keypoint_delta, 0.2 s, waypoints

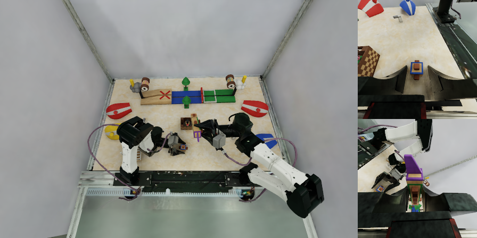R 57 692 332, -100 2 -4, -4 -82 57, 31. L -7 953 335, 98 18 -11, -11 -1 -99, 60. Camera 972, -3 87 49, 100 4 0

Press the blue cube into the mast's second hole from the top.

R500500500499474518501526482 L500500500501500505500500496
